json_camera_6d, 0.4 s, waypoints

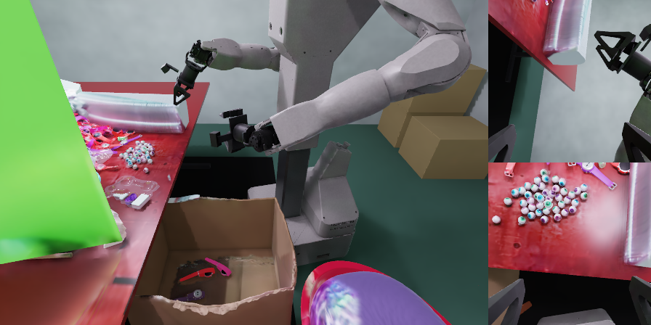R -276 -266 1104, -54 72 43, -8 -56 83, 89. L -66 -119 913, -60 -26 76, -9 -92 -38, 89. Base. Camera 633, 0 -83 -56
{"right": {"position": [-0.276, -0.266, 1.104], "rotation": [-0.837, -0.411, -0.361, -0.085, -0.555, 0.827], "gripper": 0.089}, "left": {"position": [-0.066, -0.119, 0.913], "rotation": [-0.795, 0.301, -0.526, -0.094, -0.918, -0.384], "gripper": 0.089}, "base": [0.000, 0.000, 0.000]}

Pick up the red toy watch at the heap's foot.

{"right": {"position": [-0.276, -0.266, 1.104], "rotation": [-0.837, -0.411, -0.361, -0.085, -0.555, 0.828], "gripper": 0.089}, "left": {"position": [-0.066, -0.118, 0.913], "rotation": [-0.795, 0.301, -0.527, -0.094, -0.919, -0.384], "gripper": 0.089}, "base": [0.019, -0.008, 0.006]}
